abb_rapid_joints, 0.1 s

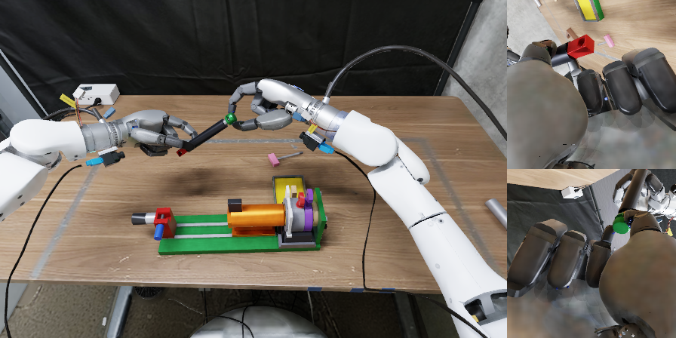R joints -42 -20 -16 -94 -20 31 28, 543 61 266, -4 82 -57, -92 -26 -31, 19, tips -54 -151 226, -53 -179 225, -27 -140 130, -8 -146 121, 9 -152 116. L joints 46 48 13 -96 -21 3 -40, 525 154 210, -32 -85 -41, 89 -12 -44, 17, tips -57 158 216, -58 185 217, -28 152 127, -8 158 118, 9 162 111. Camera 64 4 642, 67 3 -74, 2 -100 -2
T_ROB_R: MoveAbsJ [-42.2,-19.8,-16.1,-94.1,-19.8,31.4,27.5], vmax, fine, tool0;
T_ROB_R: g_MoveTo 19.3;
T_ROB_R: Set_thumb [-53.8,-151.0,225.7];
T_ROB_R: Set_index [-52.8,-179.1,225.3];
T_ROB_R: Set_middle [-27.4,-139.9,130.5];
T_ROB_R: Set_ring [-7.8,-146.3,121.5];
T_ROB_R: Set_little [8.7,-151.8,116.1];
T_ROB_L: MoveAbsJ [45.8,47.8,12.6,-95.5,-20.6,3.3,-40.3], vmax, fine, tool0;
T_ROB_L: g_MoveTo 17.5;
T_ROB_L: Set_thumb [-56.6,157.6,216.2];
T_ROB_L: Set_index [-57.8,185.5,216.7];
T_ROB_L: Set_middle [-27.8,151.9,126.8];
T_ROB_L: Set_ring [-8.5,157.5,117.9];
T_ROB_L: Set_little [9.2,162.2,111.3];

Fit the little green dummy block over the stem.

T_ROB_R: MoveAbsJ [-42.1,-19.5,-16.5,-93.7,-20.2,31.5,27.2], vmax, fine, tool0;
T_ROB_R: g_MoveTo 11.3;
T_ROB_R: Set_thumb [-53.9,-150.8,225.8];
T_ROB_R: Set_index [-52.8,-179.0,225.3];
T_ROB_L: MoveAbsJ [45.8,47.8,12.6,-95.6,-20.6,3.2,-40.3], vmax, fine, tool0;
T_ROB_L: g_MoveTo 9.2;
T_ROB_L: Set_thumb [-56.9,157.0,216.4];
T_ROB_L: Set_index [-57.7,185.3,216.7];
T_ROB_L: Set_middle [-27.9,151.9,126.7];
T_ROB_L: Set_ring [-8.5,157.6,117.8];
